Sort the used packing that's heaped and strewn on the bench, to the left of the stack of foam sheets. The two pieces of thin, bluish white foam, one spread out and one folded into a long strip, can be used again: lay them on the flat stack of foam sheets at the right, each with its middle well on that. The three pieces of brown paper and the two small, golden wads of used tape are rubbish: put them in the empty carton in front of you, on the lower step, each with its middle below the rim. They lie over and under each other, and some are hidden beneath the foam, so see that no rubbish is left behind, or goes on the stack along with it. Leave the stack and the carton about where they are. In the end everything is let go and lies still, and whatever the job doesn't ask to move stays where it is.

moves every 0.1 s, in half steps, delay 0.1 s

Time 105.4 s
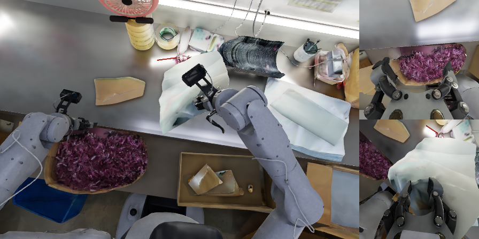C578 R528688313469588536576500565040e590657226 L410733293502596529599503483120e388638208

R572488508e523480477
R581492510499500496490
R576496507
R572500506
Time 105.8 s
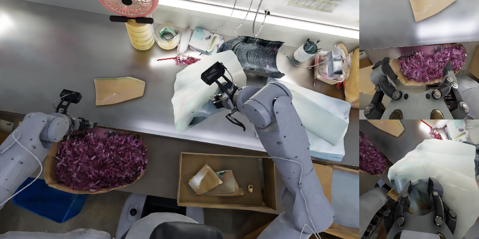C578 R542686314469589535575500566040e595655222 L410733293502596529599503483120e388638208

R576504505499500498490
R576506505e516486481
R576508505498500499490e514484482
R582504505499500496490
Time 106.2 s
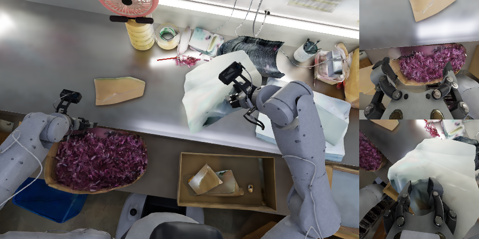C578 R556687314469589534574500568040e599655219 L410733293502596529599503483120e388638208

R575506503
R572510499499500498490
R576514496497500497490e513496486
R574516497e509492487
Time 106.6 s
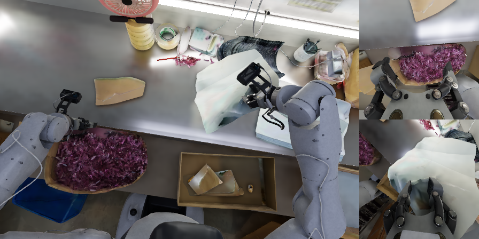C578 R570687314470590533573499569040e603655217 L410733293502596529599503483120e388638208

R576514496
R575516495499502496490
R573518493
R572522489499504496490
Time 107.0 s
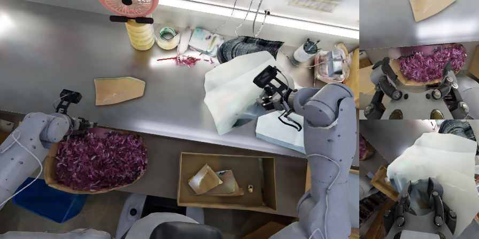C578 R584690313472590532573498569040e606655214 L410733293502596529599503483120e388638208

R573524487499508496490e522496475
R571524485499508496490e518492475
R572522483500508494490
R570526482501508496490
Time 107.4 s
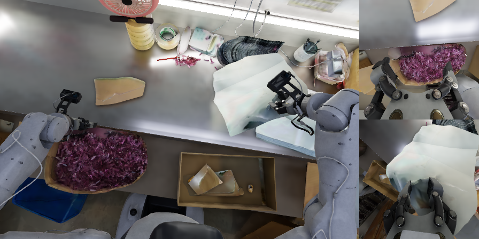C578 R598694311476591533575496566040e609655210 L410733293502596529599503483120e388638208

R566526483499506496490
R565528481499506496490
R567530478499508496490
R564532477499508498490e521502472
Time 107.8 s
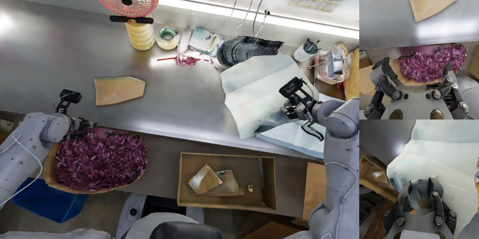C578 R611699307481592534578493562040e614657205 L410733293502596529599503483120e388638208

R562532477501508498490e519500472
R566532474500508494490
R562532475499506496490
R560534476499506498490
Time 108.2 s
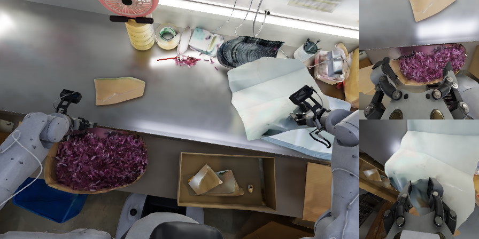C578 R624705303485592536581491558040e619658200 L410733293502596529599503483120e388638208

R564536475499508496490
R561538471499508496490
R557540473499506498490
R559542472499506498490
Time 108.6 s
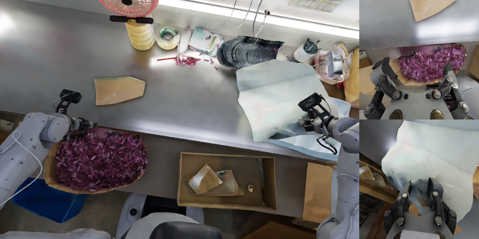C578 R636711298489592537583488554040e622661195 L410733293502596529599503483120e388638208

R557540473499508498490
R554542471499508498490
R554544469499508498490
R554546469498508499490
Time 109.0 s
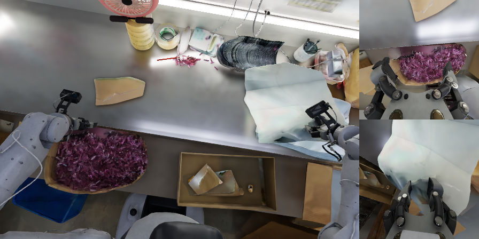C578 R647718293493592538585486550040e625665191 L410733293502596529599503483120e388638208

R552546470498508499490
R554548469499508498490
R551546468499508498490
R551548466498508499490
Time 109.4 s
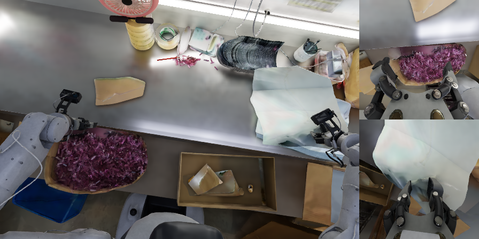C578 R658726287496592538588485546040e628669187 L410733293502596529599503483120e388638208

R551548468498508499490
R551550466498508499490
R549550466499508498490
R549550466499508496490
